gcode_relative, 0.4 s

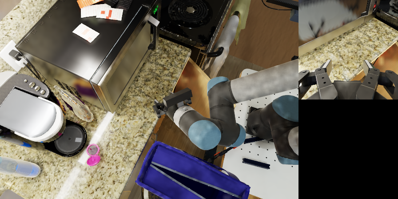R 467 129 575, 54 -53 -66, -70 -71 -1, 63. Camera 412 457 1310, 14 -38 -91, -94 -34 0

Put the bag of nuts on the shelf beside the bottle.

G91 G1 X43.3 Y59.0 Z54.3 A-0.4 B-0.4 C8.7 S57.5
